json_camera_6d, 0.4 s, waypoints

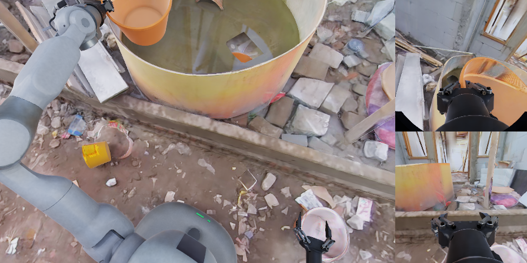R 443 330 832, 30 -75 59, 95 29 -11, 97. L -329 -480 812, 0 -66 75, 93 -28 -25, 12. Camera 1411, 0 -35 -94
{"right": {"position": [0.443, 0.330, 0.832], "rotation": [0.084, -0.595, -0.800, 0.951, 0.287, -0.113], "gripper": 0.097}, "left": {"position": [-0.329, -0.480, 0.812], "rotation": [-0.374, -0.699, -0.609, 0.927, -0.280, -0.249], "gripper": 0.012}}

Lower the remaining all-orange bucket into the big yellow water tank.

{"right": {"position": [0.443, 0.330, 0.832], "rotation": [0.084, -0.595, -0.800, 0.951, 0.287, -0.113], "gripper": 0.097}, "left": {"position": [-0.318, -0.541, 0.858], "rotation": [-0.488, -0.624, -0.610, 0.867, -0.425, -0.259], "gripper": 0.000}}
